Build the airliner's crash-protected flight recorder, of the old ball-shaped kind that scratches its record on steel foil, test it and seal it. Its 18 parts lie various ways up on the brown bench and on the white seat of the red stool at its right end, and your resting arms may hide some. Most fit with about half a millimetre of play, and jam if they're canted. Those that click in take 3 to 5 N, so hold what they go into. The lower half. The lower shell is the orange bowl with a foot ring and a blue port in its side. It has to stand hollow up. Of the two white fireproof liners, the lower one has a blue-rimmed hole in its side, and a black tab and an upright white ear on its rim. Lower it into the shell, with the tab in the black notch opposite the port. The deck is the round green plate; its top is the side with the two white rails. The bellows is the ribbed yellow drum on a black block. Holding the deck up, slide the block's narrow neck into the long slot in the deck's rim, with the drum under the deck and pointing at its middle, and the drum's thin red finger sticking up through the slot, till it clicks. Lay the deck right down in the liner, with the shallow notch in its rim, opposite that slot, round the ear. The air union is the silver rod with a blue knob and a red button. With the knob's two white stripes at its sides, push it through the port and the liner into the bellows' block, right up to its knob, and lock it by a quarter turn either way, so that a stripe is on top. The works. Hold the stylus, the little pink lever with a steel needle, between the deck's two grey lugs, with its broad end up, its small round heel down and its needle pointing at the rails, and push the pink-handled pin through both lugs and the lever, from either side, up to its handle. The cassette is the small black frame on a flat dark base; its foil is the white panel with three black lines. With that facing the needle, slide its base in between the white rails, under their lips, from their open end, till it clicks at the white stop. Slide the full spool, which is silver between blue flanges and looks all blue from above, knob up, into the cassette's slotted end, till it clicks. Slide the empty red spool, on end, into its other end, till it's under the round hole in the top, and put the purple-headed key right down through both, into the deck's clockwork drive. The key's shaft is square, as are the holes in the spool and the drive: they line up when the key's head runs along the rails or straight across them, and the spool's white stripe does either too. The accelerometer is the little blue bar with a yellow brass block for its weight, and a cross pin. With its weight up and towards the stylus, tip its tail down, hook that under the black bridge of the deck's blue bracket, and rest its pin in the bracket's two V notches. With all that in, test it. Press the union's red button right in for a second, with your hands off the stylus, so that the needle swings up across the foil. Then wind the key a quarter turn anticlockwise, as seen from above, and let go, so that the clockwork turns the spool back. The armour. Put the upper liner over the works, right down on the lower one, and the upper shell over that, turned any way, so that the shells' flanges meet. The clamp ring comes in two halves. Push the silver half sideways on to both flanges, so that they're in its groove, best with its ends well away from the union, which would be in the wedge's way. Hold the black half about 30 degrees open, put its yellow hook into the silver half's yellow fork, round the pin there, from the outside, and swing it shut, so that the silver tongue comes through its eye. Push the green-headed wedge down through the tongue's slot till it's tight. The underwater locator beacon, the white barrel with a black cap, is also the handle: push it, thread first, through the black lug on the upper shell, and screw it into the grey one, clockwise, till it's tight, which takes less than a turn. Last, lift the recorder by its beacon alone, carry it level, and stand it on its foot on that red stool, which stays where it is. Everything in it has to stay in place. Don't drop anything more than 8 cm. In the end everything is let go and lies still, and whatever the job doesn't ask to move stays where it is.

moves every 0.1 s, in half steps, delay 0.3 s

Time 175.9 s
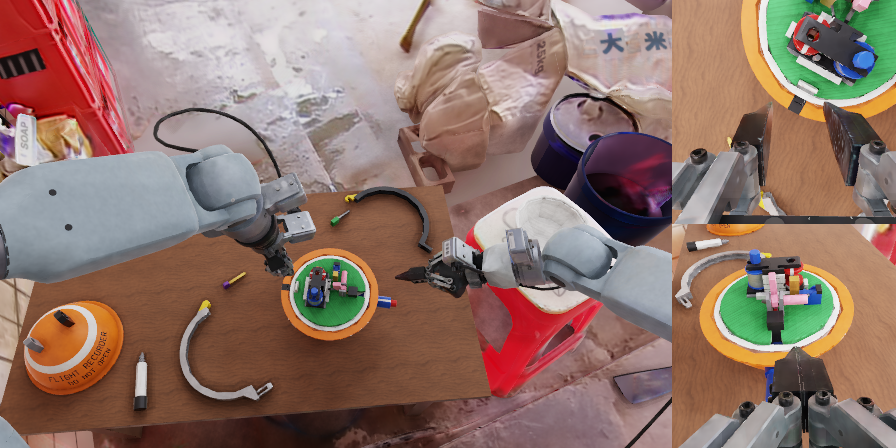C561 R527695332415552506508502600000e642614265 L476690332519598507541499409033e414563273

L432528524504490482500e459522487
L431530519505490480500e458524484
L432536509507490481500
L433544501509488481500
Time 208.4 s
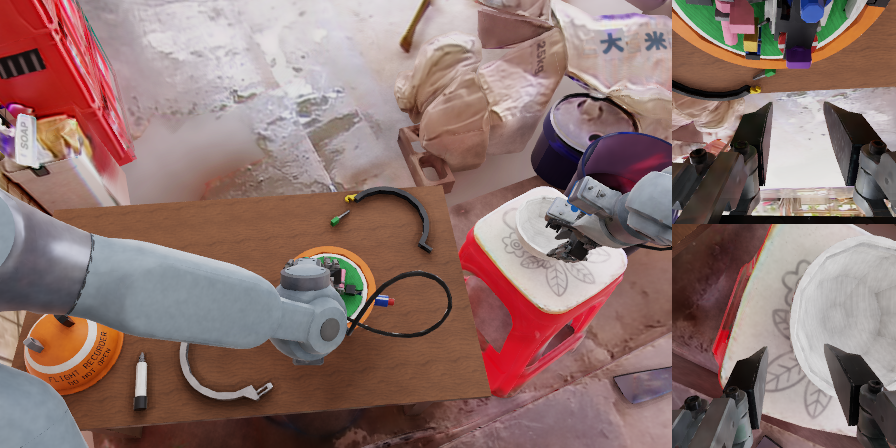C561 R607699350498597524553481582039e634575259 L487686340497576565400499497033e425567284

R498496502
hold
hold
hold
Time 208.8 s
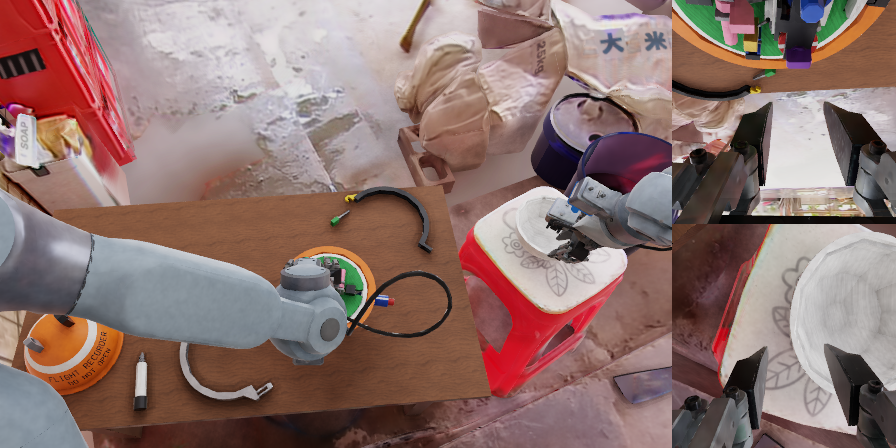C561 R607699350498597524553481583039e633574259 L487686340497576565400499497033e425567284

R495518509500508500490
R490534517500516498490
R488542517498518498493e469498556
R488538519498516500500e460488559
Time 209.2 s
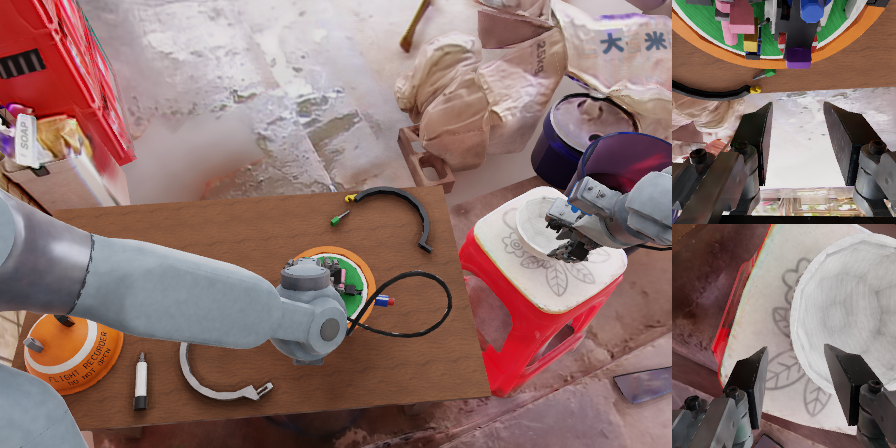C561 R606699351498597525555480581036e632574262 L487686340497576565400499497033e425567284

R498534516498512498500
R501522506498506498500
R499516506e470486528
R499516510500502500500e463482534
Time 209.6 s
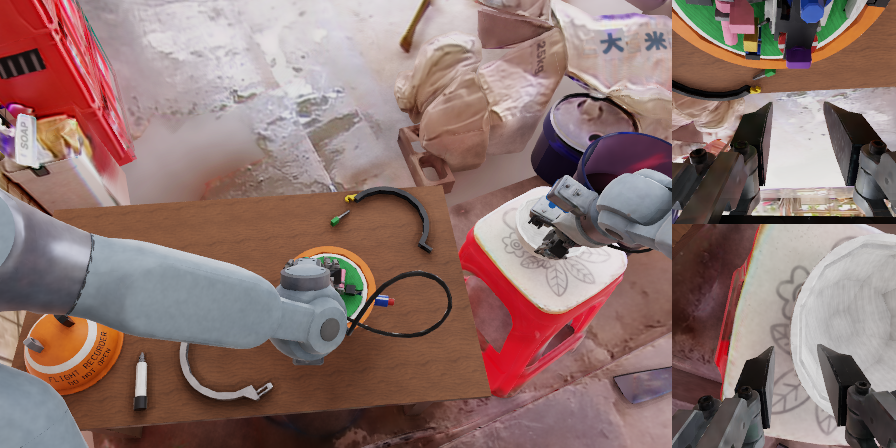C561 R604707355502597524564481574030e627574270 L487686340497576565400499497033e425567284

R507520505
R508518501498504500500
R504512502
R501510506e473488521
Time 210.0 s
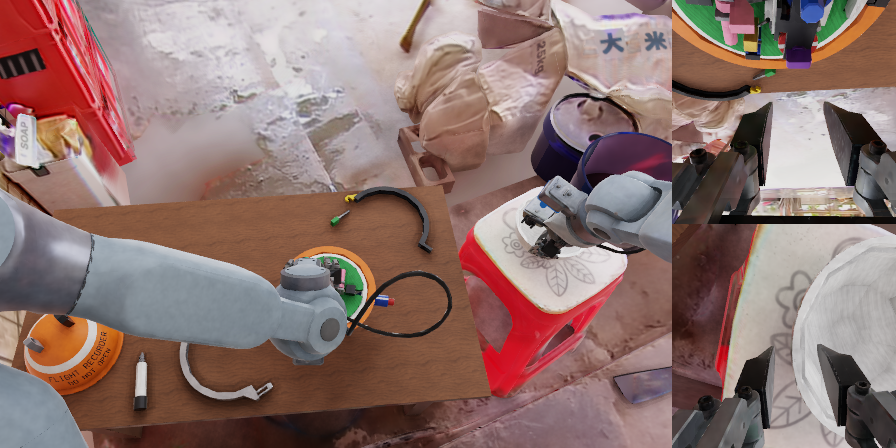C561 R603710356502597524565481573030e622573276 L487686340497576565400499497033e425567284

R501512506e469486524
R508514503
R508510499
R504504501
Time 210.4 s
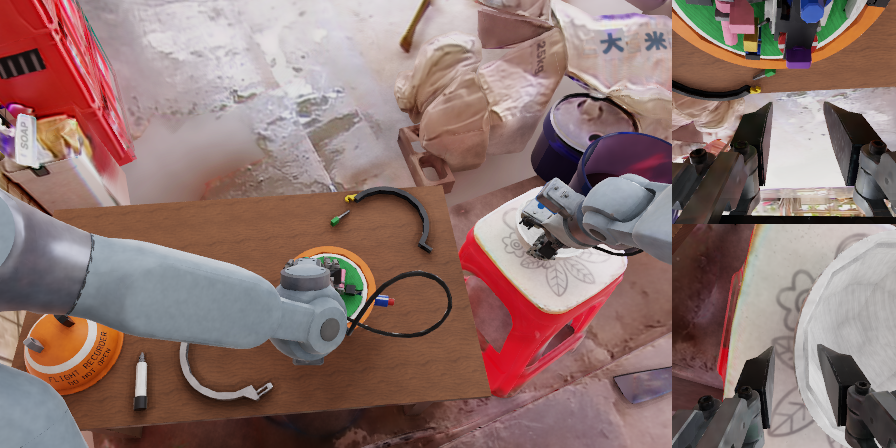C561 R603712357502597523566481573030e620573278 L487686340497576565400499497033e425567284

Re493496505
R502502502500500498470
R502502500500500498470
R502502498500500500482
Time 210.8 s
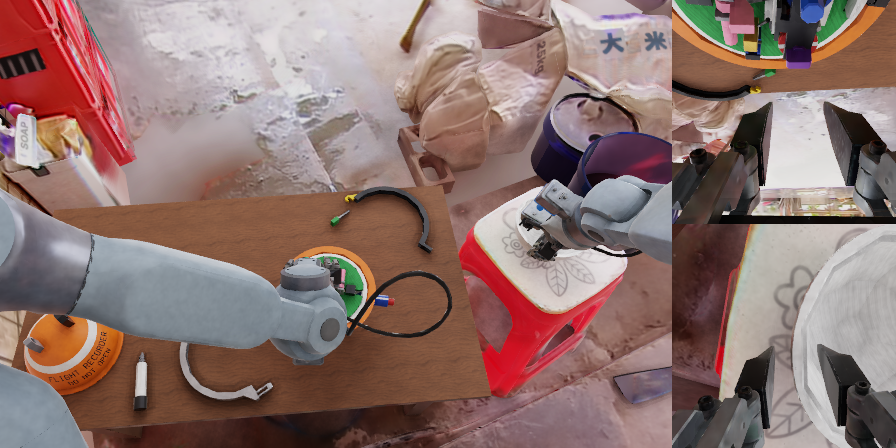C561 R603714357502597523566481573030e618572280 L487686340497576565400499497033e425567284

R502500498500500500491
R500500498500500500491
R500502498500500500491
hold
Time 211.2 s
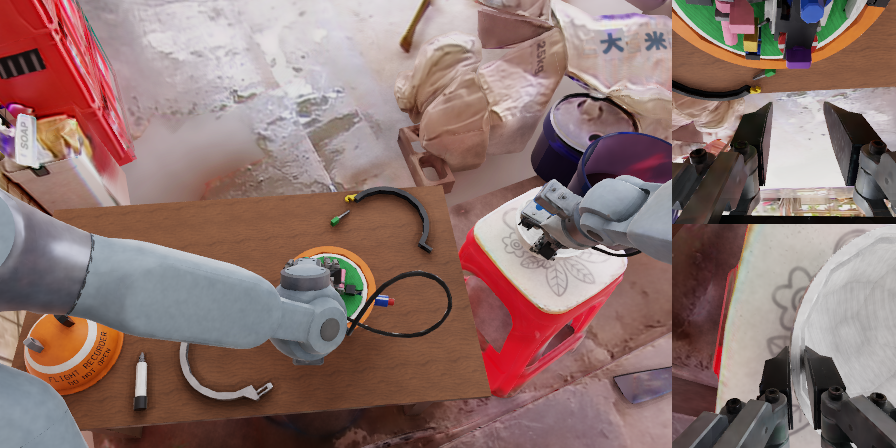C561 R603714357503597523566481573010e618571280 L487686340497576565400499497033e424568284

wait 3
R495476495499500504491 L511500491495504493516
R489454493499502508491 L524500483492508487516
R474452483499504520491 L538498475491512477511
R458464466500506530491 L547498466487514472500
R453474456499508536491 L543500465486514470500
R449474457499506538491 L542498469486514468500
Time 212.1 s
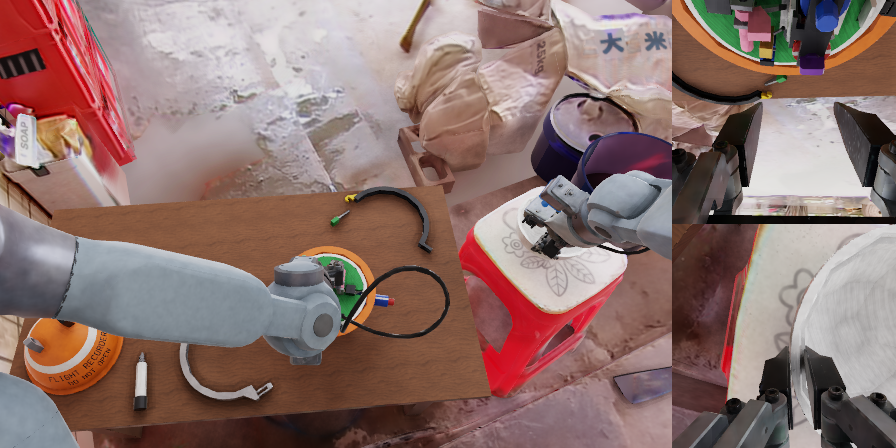C561 R600707354496597522568487572010e621570274 L492686338508579561400508502048e418570282

R453476458497506538491e542514443 L536500472488514470500e445524473
R453476458497506536491 L532502474488514470500e453526474
R457474458497508536491 L525502477488514470500
R457474458495508538491 L520502482488512470500
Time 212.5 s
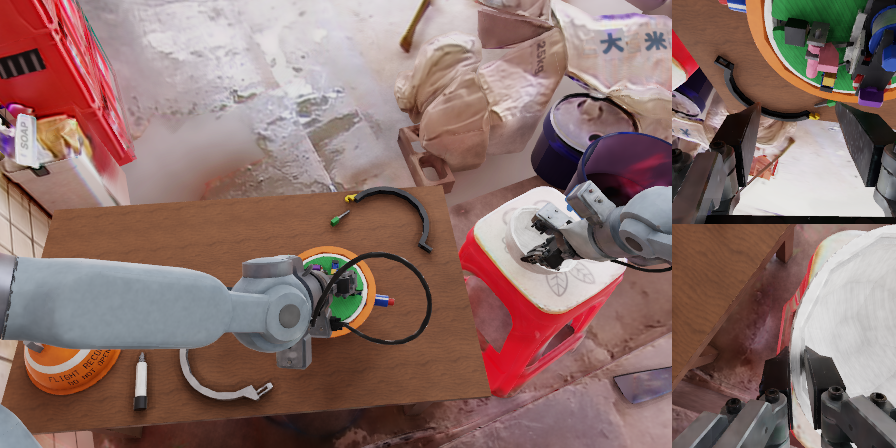C561 R590703344470593521572507569010e630572262 L501686332532580551406531511048e406575276

R459476458495506538491 L520502486488512470500
R461476459497506536491 L520502486488512470500
R463478457495506536491 L518502488490512468500
R463476457495506538491e527536459 L518502488490512468500
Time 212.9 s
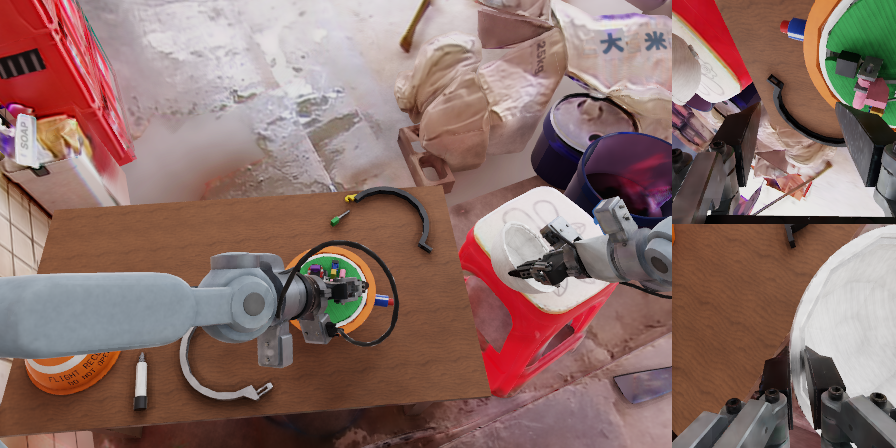C561 R581698335447583520570529565010e637577252 L507687327555574539417553517048e396582271

R467476459495506538491e523534463 L516504486490510468500
R467474459493504537491 L518502488490510468500
R471474460493504535491 L518506484490512468500e498534512
R473474460493504535491 L520506486492512469500e504534519
